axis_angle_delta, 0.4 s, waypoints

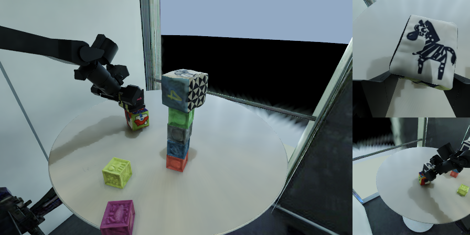R 593 108 137, 63 6 -78, 10 -100 0, 61. Camera 229 -350 388, 73 47 -49, 55 -83 3

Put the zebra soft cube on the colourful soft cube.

position: 2.9 0.2 -0.9; rotation: 0.00 0.05 1.00 1.6; gripper: 5.9
